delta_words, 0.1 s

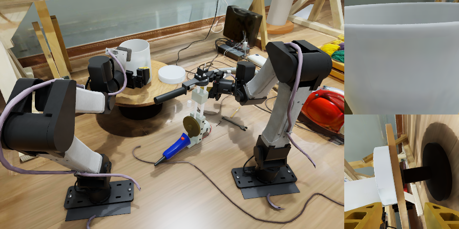R 114 476 723, -88 14 44, 7 98 -16, 39. L -139 385 688, 39 5 92, 92 -1 -39, 92. Camera 615, 0 67 74, 100 0 0

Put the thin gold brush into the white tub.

R right 23 up 3 near 8 tipnear 2 ccw 2 tipright 8 close 1 L close 10
